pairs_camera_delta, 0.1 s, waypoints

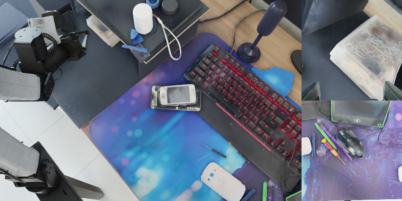R 277 286 354, 33 5 94, 65 72 -27, 98. L -210 -187 778, 35 -65 67, 88 -2 -48, 58. Camera 746, 0 -36 -93

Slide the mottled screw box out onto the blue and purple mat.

R: position x=+0 y=+0 z=+0 rotation rx=+0.0 ry=+0.0 rz=+0.0 | L: position x=+2 y=+0 z=+15 rotation rx=-1.3 ry=+4.2 rz=-11.2 grip=-1
